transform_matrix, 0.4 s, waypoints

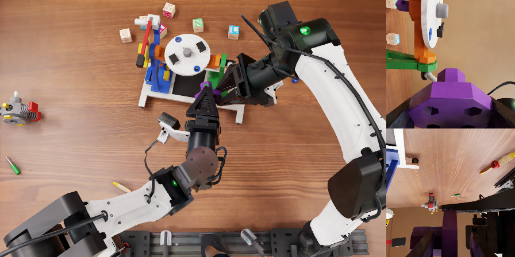R 315 -25 229, -14 71 -69, -99 -11 8, 31. L 311 3 224, 99 -14 -5, 6 10 99, 58. Camera 37 35 886, 30 0 -95, -1 -100 -1
right matrix: 0.020 -0.990 -0.138 0.315 -0.695 -0.113 0.710 -0.025 -0.719 0.082 -0.690 0.229; gripper: 0.031
left matrix: 0.133 0.063 0.989 0.311 0.985 0.103 -0.139 0.003 -0.111 0.993 -0.048 0.224; gripper: 0.058

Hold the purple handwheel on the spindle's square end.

right matrix: 0.022 -0.991 -0.135 0.316 -0.690 -0.113 0.715 -0.027 -0.724 0.078 -0.686 0.229; gripper: 0.000
left matrix: 0.134 0.063 0.989 0.311 0.985 0.103 -0.140 0.003 -0.111 0.993 -0.049 0.224; gripper: 0.045
